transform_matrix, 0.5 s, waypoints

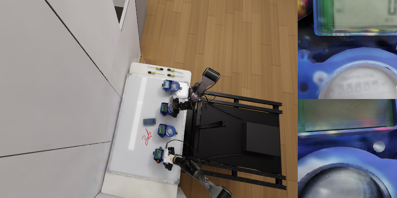R 196 -123 93, 46 1 -89, -1 -100 -2, 100. L 187 264 90, 47 0 -88, -1 -100 0, 100. Camera 342 119 1288, 4 -24 -97, -99 -16 0
right matrix: 0.890 -0.008 0.455 0.196 -0.014 -1.000 0.010 -0.123 0.455 -0.016 -0.890 0.093; gripper: 0.100
left matrix: 0.884 -0.013 0.467 0.187 -0.013 -1.000 -0.003 0.264 0.467 -0.003 -0.884 0.090; gripper: 0.100

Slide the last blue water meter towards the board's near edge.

right matrix: 0.890 -0.009 0.456 0.197 -0.012 -1.000 0.004 -0.119 0.456 -0.009 -0.890 0.136
left matrix: 0.885 -0.001 0.466 0.187 -0.003 -1.000 0.003 0.262 0.466 -0.003 -0.885 0.118
